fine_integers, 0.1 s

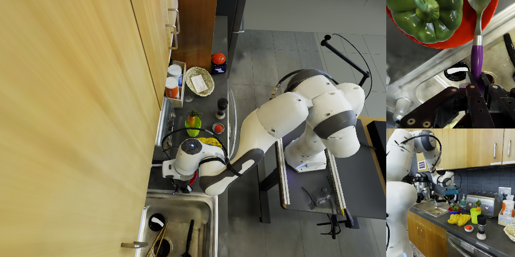R 619 241 239, 18 24 -95, -78 62 1, 10. Camera 532 422 1226, 3 -45 -89, -100 -6 -1
61886,24074,23881,-12471,25763,2005,969

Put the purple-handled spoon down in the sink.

61873,23978,26511,-12354,26042,1671,0
